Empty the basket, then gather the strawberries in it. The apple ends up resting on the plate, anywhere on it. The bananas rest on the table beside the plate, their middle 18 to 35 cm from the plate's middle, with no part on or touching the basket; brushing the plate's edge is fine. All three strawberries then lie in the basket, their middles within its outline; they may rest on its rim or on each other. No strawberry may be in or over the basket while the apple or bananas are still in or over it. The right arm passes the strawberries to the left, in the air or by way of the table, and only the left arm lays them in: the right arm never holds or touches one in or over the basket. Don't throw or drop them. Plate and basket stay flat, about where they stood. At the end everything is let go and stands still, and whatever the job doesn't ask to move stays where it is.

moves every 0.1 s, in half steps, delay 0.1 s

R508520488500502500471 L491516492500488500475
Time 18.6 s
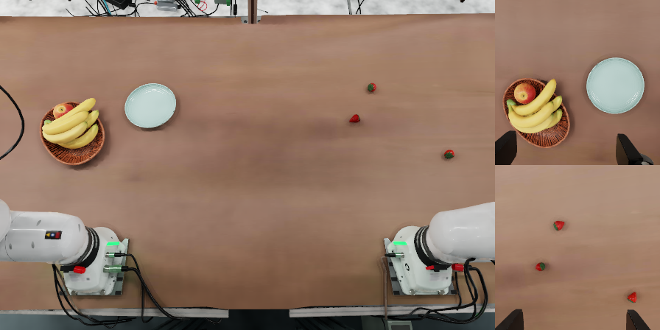C569 R641640409499600496600501492089e635592296 L375638412494600500600506504089e373592296

R518540476500506500471 L481532485500476500475
R528560462501510499471 L473550476501464499476
R536570450503512500487 L465560467501458499494
R538570440504514499500 L463562458504454499500
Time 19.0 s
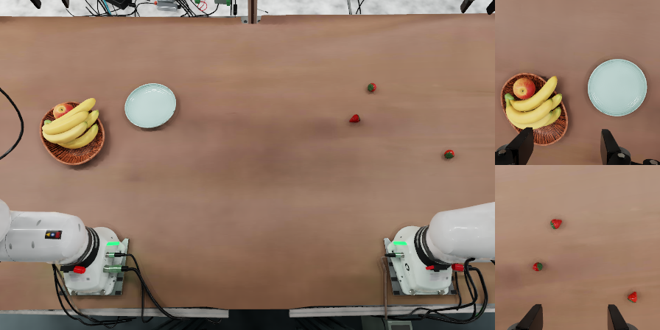C569 R643647408499600494600501490060e635592294 L372643411493600499599507514064e372592295

R538568434504514499500 L465560451504452499500
R534568433504514499500 L468558449506452498500
R534570433504514499500 L469558447506452498500
R534570435506514498500 L469558450506452498500
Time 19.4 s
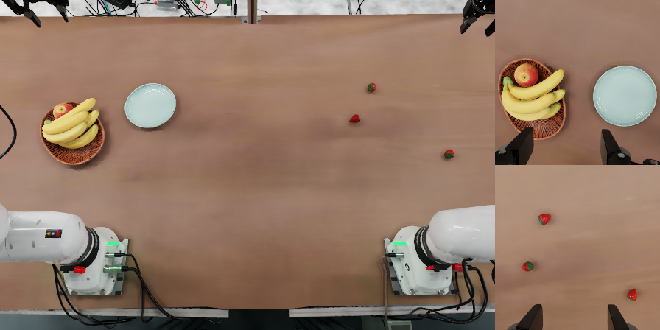C569 R649658401498600495599501485061e636590286 L367653408493600498593507536064e371590291

R535572437504516496500 L469560450504452496500
R536570438504516496500 L470560452506452495500
R536570438504514496500 L472560453506452495500
R538568440504514496500 L474560453506452495500
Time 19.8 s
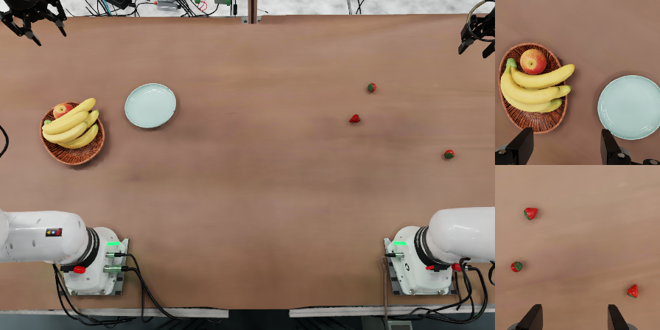C569 R653669394497600495598502479061e636589280 L361662403493600497582507556064e371589286

R538568440504514496500 L474558453506450495500
R539568441506514495500 L476558455507450496500
R539568441506514495500 L476558455507450496500
R537568443505514493500 L476556455507452496500
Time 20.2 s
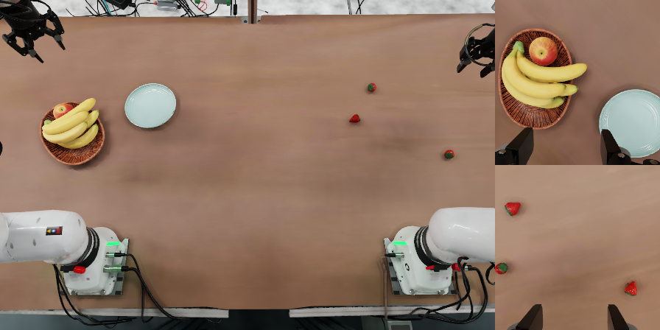C569 R658681387497600496596502474061e636589275 L356672398494600497567506574064e370589282

R536566441503514495500 L476556455506452495500
R536566444503514495500 L474556456506452495500
R536566444504514496500 L476556457506450495500
R537566445506514495500 L477556459507450496500
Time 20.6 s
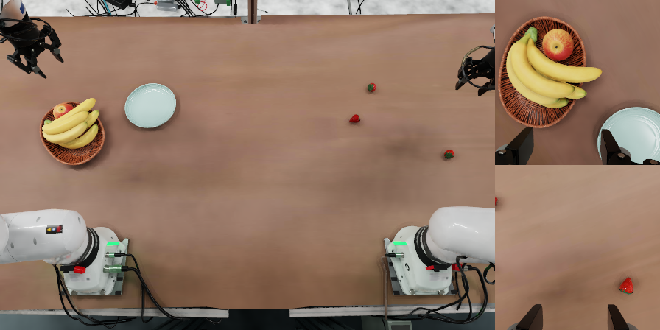C569 R663693380497600496595501468061e636589272 L351682393495600497549505587064e370589280

R537566445506514495500 L477556459506450498500
R537566445506514495500 L477556459506450498500
R534566445503514495500 L477556459507452496500
R534566448503514495500 L477554462507452496500
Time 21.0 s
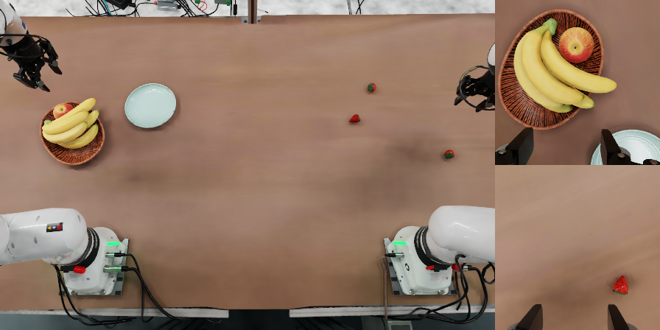C569 R667703374497600497593501463061e636589271 L346691389496600496530505595064e369588279

R534566448503514495500 L477554462507450496500
R535568452503514495500 L478554460507450496500
R535572452503514495500 L478556463506450498500
R537576457503514495500 L479556465504450496500
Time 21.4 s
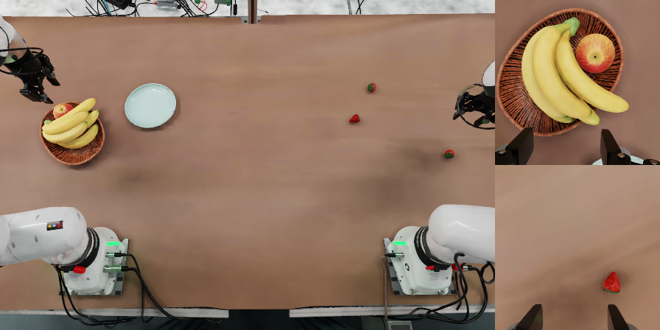C569 R672715366498600498590501457061e637589271 L341702384497600497504503600064e369588279

R536580460502514496500 L479558468504450496500
R535582461502514496500 L479562470504452496500
R533578465500512497500 L480562475504454496500
R527560473500510497500 L485550484504464496500
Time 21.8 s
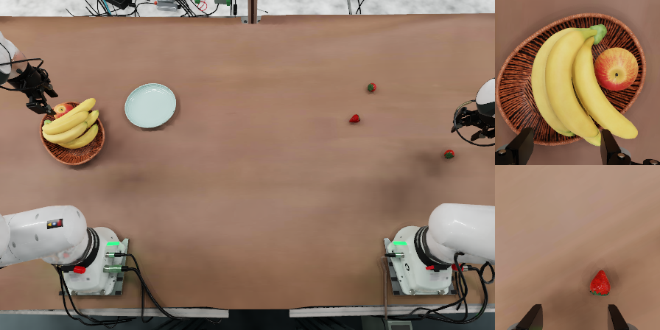C569 R676727360498600500588501452061e639589274 L337711380498600498481502598064e368589279

R522552480500508497500 L491542490503468497500
R519544486500506497500 L492536494503472497500
R516540488501506499500 L495532494503474497500
R513536488501506499500 L495530494503476497500
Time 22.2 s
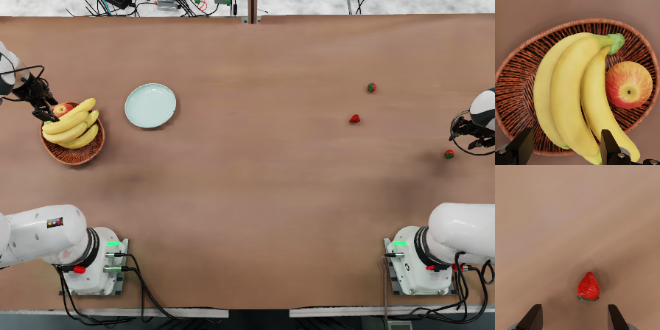C569 R679735357499600499586500449061e641589280 L335718377499600498467501595064e367589281

R510528491501506499500 L496524496503480497500
R509524495 L497520497503486497500
R507520496 L499516499503490500500
R506520498 L499516499503490500500
